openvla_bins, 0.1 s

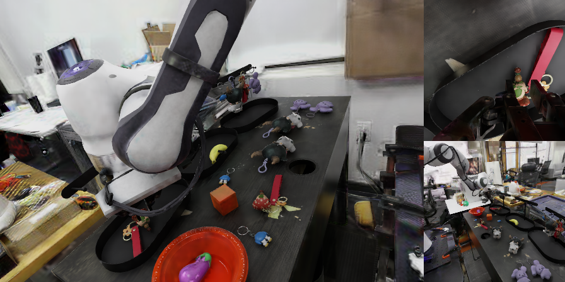R -156 161 574, 9 76 64, -83 41 -37, 26. Camera 449, -22 -86 -46

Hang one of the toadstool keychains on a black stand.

128 128 128 128 129 128 75
